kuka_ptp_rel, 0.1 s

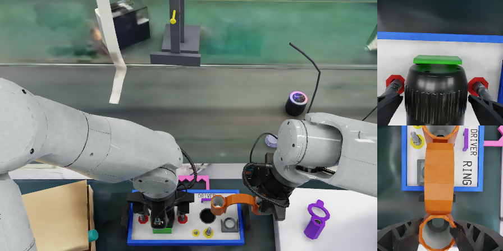R joints 53 -37 -59 -126 58 38 45, 309 -169 122, 0 17 -98, 100 -1 0, 33. L joints 134 80 -123 -118 -16 -14 -35, 306 62 55, 0 0 -100, 0 100 0, 66. Camera 0 11 855, 58 -1 -81, 0 -100 1

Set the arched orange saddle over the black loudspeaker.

R: GRIP(0.0)
L: PTP_REL {A1 -1.63, A2 -0.53, A3 -0.39, A4 -0.38, A5 -0.84, A6 -0.97, A7 -0.92}
L: GRIP(72.4)
